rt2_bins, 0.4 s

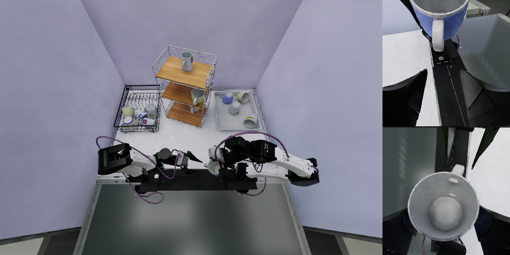R -1 -133 233, -14 69 -71, 99 7 -13, 85. L 19 -43 172, -23 -97 5, -97 23 -7, 55. Camera -181 -1 956, 50 0 -87, -1 -100 -1

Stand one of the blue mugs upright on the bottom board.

0 128 128 128 129 127 128 132 128 128 127 129 128 127 100
